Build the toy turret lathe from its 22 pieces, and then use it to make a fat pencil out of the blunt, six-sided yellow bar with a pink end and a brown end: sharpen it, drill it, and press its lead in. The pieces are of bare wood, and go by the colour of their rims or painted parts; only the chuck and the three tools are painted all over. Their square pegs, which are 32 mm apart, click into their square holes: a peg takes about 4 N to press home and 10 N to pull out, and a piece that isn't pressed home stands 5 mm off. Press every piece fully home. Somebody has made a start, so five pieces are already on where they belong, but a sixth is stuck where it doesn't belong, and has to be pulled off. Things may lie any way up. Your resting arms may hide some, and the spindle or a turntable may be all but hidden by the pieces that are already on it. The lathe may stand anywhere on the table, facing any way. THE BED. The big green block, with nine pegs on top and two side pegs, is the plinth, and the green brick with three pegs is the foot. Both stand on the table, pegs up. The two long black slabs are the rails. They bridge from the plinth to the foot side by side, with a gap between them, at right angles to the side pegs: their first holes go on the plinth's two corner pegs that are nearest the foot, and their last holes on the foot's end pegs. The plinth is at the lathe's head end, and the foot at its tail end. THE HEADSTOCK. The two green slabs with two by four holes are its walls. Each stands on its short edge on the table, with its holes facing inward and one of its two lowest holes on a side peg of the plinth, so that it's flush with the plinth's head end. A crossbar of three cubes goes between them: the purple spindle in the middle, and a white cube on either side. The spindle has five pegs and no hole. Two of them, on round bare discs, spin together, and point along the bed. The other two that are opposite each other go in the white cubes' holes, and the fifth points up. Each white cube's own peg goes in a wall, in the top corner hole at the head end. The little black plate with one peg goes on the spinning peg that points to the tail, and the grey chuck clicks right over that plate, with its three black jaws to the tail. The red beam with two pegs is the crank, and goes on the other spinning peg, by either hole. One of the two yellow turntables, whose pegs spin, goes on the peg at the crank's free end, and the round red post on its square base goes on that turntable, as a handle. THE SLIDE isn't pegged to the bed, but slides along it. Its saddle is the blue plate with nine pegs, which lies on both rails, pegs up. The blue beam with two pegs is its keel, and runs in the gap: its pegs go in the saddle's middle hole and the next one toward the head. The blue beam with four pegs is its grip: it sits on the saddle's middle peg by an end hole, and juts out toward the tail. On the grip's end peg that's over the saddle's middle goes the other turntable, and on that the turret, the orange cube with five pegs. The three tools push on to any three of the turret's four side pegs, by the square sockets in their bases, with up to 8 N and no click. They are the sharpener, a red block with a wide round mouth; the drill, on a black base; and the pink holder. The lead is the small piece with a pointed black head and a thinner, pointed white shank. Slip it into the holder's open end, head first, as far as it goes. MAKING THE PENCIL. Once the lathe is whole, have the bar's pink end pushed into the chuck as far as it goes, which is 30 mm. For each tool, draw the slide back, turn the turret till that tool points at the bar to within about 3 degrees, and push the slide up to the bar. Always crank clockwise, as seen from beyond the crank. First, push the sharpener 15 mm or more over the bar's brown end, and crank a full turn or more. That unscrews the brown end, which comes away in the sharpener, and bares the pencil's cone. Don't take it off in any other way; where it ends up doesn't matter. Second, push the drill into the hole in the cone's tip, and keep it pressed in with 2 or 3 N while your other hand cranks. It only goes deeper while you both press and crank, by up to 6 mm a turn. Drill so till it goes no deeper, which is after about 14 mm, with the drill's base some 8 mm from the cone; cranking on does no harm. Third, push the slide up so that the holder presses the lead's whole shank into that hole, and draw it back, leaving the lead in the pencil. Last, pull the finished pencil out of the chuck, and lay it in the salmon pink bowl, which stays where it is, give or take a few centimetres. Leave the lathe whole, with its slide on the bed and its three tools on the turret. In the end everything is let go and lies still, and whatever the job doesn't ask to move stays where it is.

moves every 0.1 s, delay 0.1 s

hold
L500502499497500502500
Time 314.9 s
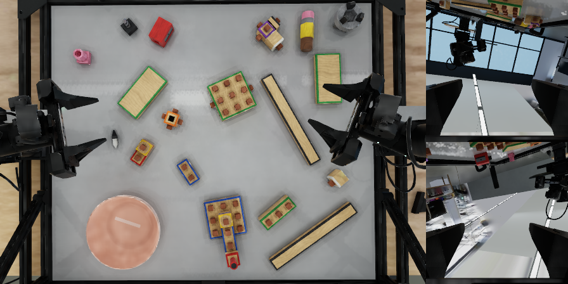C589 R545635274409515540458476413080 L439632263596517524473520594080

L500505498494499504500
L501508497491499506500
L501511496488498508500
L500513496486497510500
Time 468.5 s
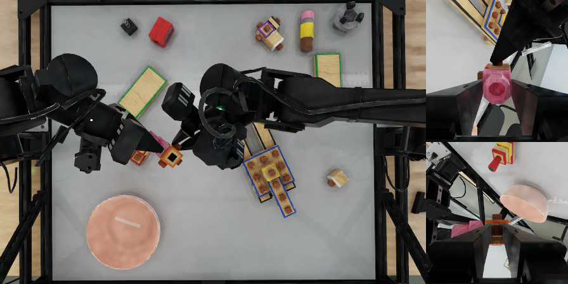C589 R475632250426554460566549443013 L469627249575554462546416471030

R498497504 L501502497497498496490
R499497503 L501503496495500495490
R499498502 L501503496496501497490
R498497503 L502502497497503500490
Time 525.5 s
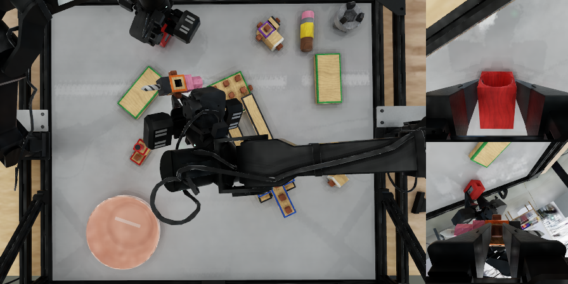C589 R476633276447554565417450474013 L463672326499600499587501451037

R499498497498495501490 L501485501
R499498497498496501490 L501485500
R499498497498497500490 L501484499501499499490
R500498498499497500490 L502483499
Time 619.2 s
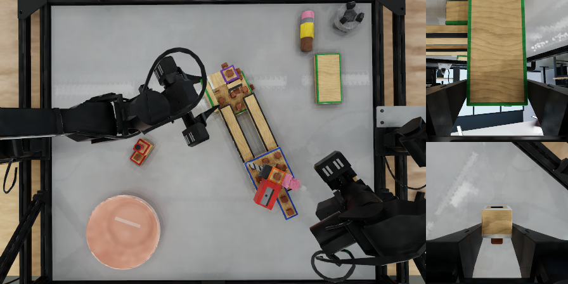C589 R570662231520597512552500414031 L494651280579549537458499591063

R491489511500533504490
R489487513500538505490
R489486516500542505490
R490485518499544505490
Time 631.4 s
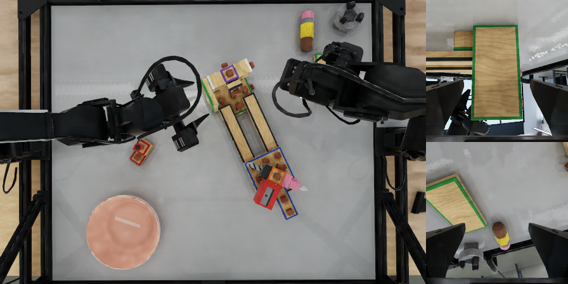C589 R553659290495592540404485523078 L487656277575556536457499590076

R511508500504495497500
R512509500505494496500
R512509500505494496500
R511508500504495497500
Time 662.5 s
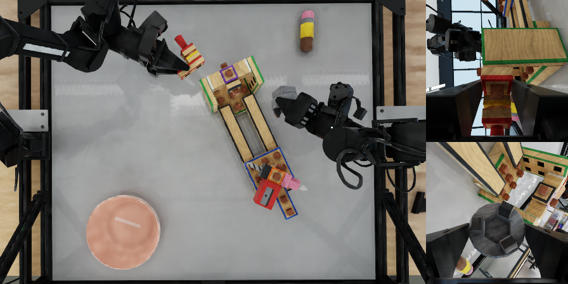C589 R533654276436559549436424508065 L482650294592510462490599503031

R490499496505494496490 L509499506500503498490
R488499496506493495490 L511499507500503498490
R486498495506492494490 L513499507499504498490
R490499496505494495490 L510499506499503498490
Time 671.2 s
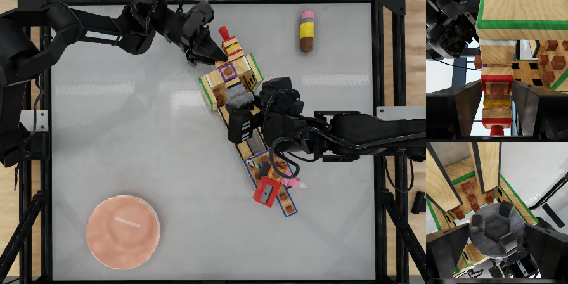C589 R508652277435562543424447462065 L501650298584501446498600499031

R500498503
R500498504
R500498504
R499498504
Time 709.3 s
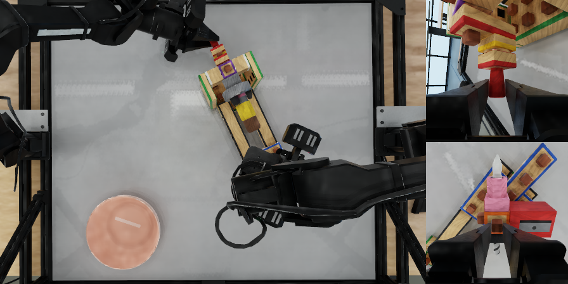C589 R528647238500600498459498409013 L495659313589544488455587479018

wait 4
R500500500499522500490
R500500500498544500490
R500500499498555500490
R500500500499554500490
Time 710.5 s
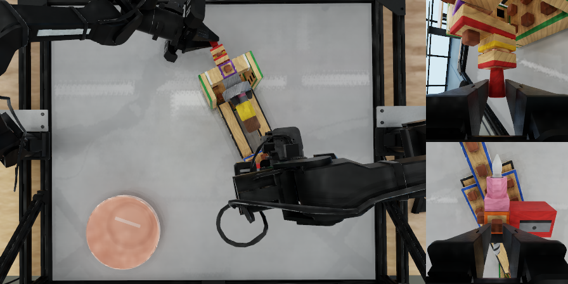C589 R529647238499600499400499508013 L495659313589544488455587479018

R500500500498554499490
R500500499498554500490
R500500500499554500490
R500500500498554500490
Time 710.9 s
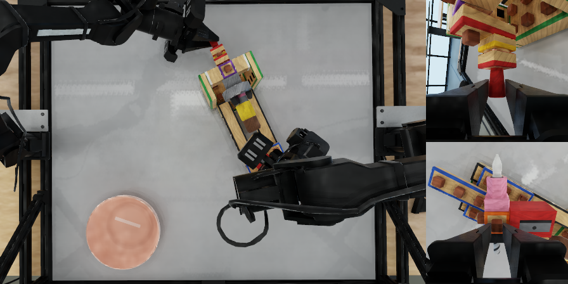C589 R529647238499600501434499575013 L495659313589544488455587479018

R499500502499532500490
R499501504500510500490
R498500504
R498500504
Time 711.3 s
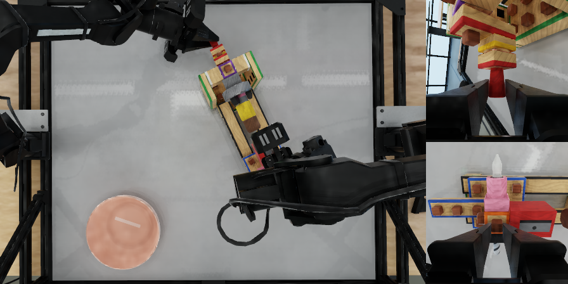C589 R529647239499600501456499590013 L495659313589544488455587479018

R498500504
R498500504
R498500504
R498500504
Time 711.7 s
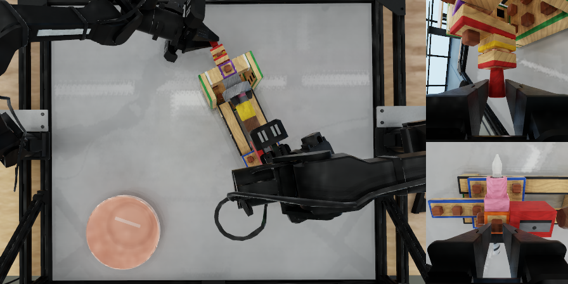C589 R528647240499600501457499590013 L495659313589544488455587479018

R498501505
R498501504
R498500504
R498501505
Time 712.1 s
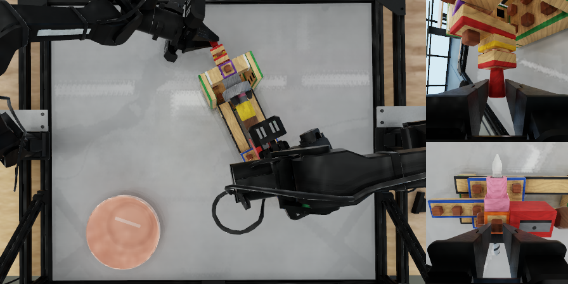C589 R527647241499600500457499590013 L495659313589544488455587479018

R498501504
hold
hold
hold
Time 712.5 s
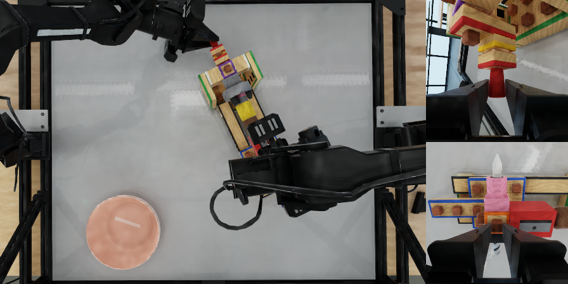C589 R527647242499600500457499590013 L495659313589544488455587479018

R499501502
R498501504
R498500505
R498500505
R498500504
R499501505
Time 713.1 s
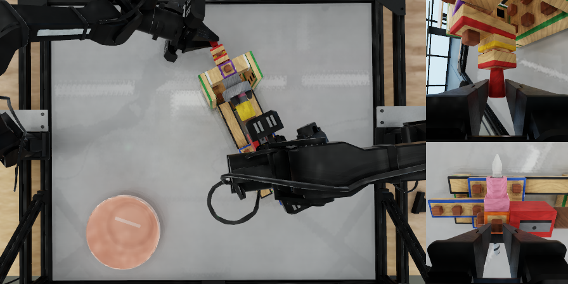C589 R526647244499600500457499590013 L495659313589544488455587479018

R498500505
R498500505
R498501505
R498500504
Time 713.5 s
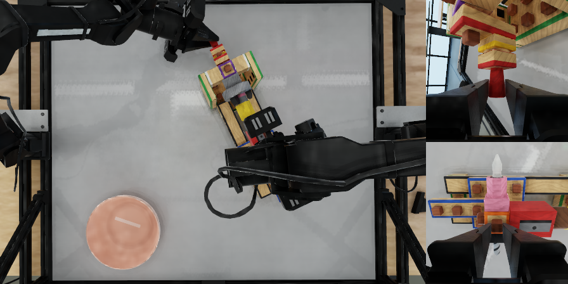C589 R525647246499600500457500590013 L495659313589544488455587479018

R498500504
R498500505
R498500505
R498501505
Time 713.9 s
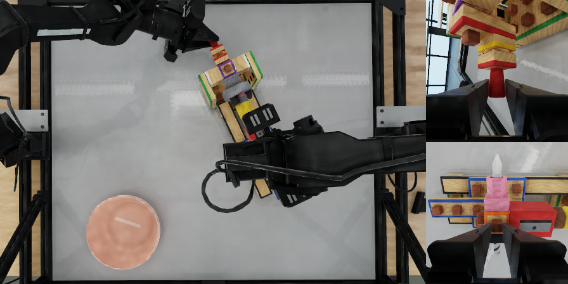C589 R525647247499600500457499590013 L495659313589544488455587479018

R498500505
R499500504
R499501503
hold
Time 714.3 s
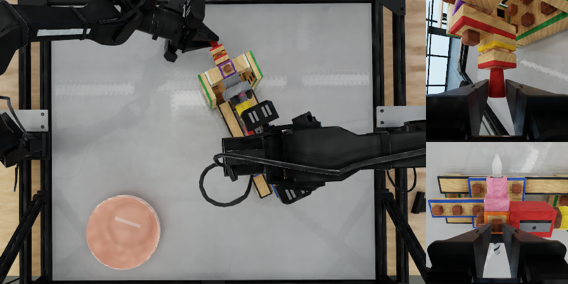C589 R524647248499600500457500590013 L495659313589544488455587479018

hold
hold
L505497502
L510496505
L511496506
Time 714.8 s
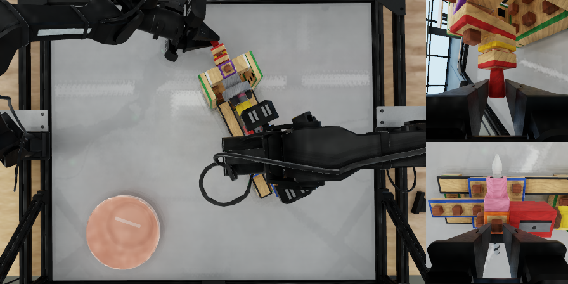C589 R524647248499600500457500590013 L497658314589544488454586479018

L511490505
L511486505
L509481503
L505479503
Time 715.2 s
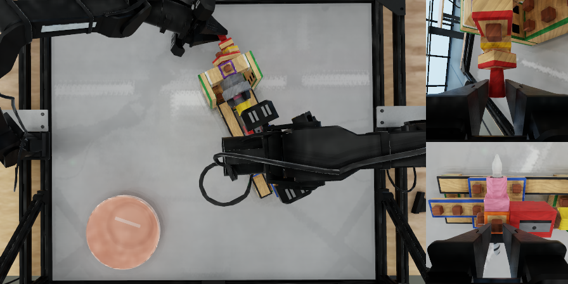C589 R524647248499600500457500590013 L501654315589544488454586479018

L499478501
L495478498
L491482495
L487486494
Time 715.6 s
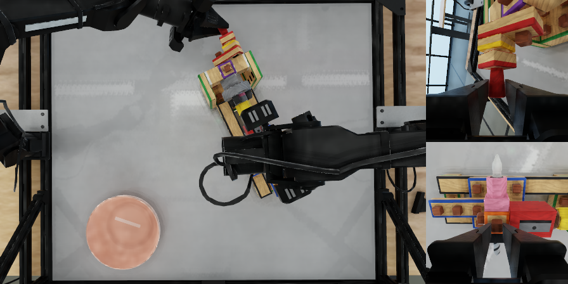C589 R524647248499600500457500590013 L499646315589544488454586479018

L486491494
L486495493
L488498494
L488501495
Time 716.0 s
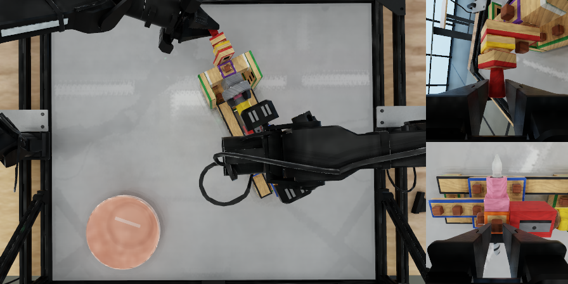C589 R524647248499600500457500590013 L494643312589544488455587478018

L488503494
L488504494
L490507495
L491510496
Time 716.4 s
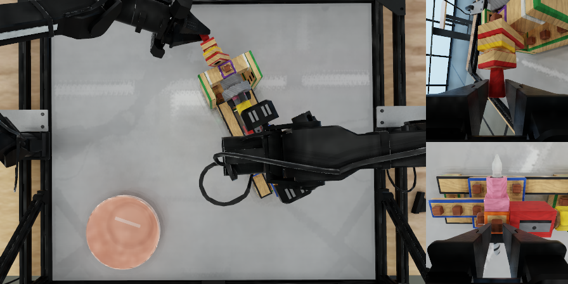C589 R524647248499600500457500590013 L490645310589544488455587478018

L492510497
L494512498
L496514498
L497513498
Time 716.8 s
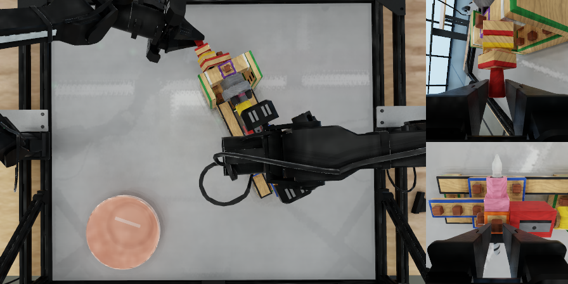C589 R524647248499600500457500590013 L487649309589544488455587479018

L500513500
L502514501
L503513501
L506511502
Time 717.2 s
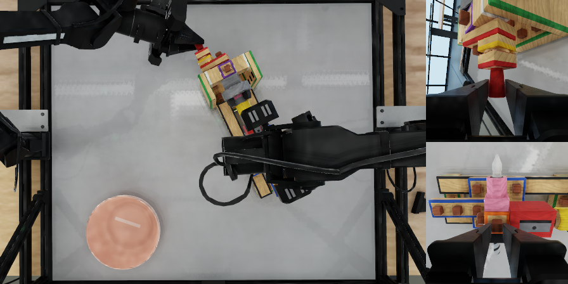C589 R524647248499600500457500590013 L487654309589543488455587479018

L508511504
L509510504
L510507504
L512505505
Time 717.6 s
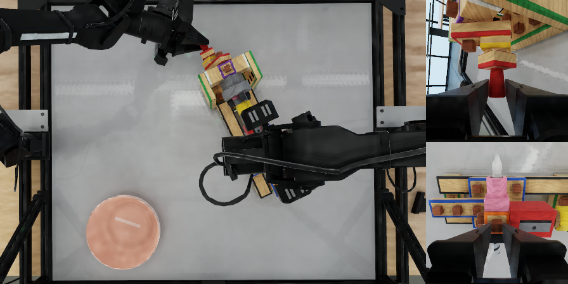C589 R524647248499600500457500590013 L491658311589543488455587479018

L512504506
L511501505
L510499505
L510498504
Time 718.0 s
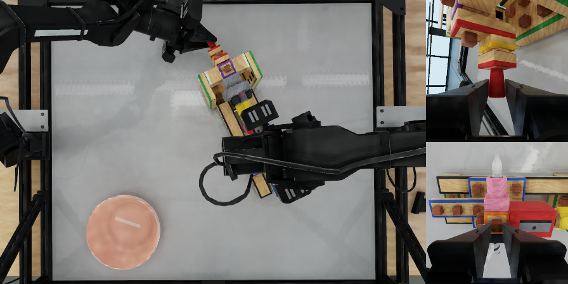C589 R524647248499600500457500590013 L495659313589544488455587479018

L509498505
L511494505
L513489506
L511484505
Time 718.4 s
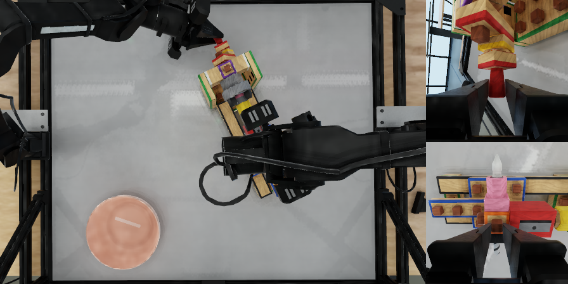C589 R524647248499600500457500590013 L499657315589544488455587479018

L508481504
L504488502
L501494501
hold
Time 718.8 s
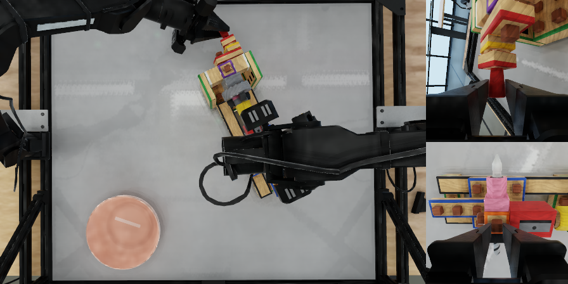C589 R524647248499600500457500590013 L501652316589544488454586479018

hold
R502500495
R505500489
R506500486
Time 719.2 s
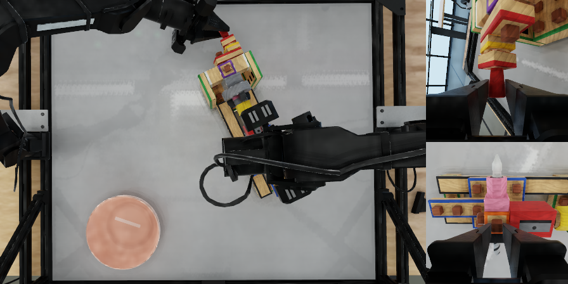C589 R524647248498600502457497590013 L501652316589544488454586479018

R506500486
R506500486
R506500487
R505500488
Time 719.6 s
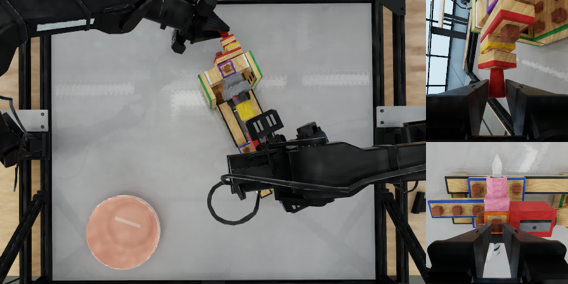C589 R527647243498600502457497590013 L501652316589544488454586479018

R504500489
R504500490499500499490
R504500491
R504500493
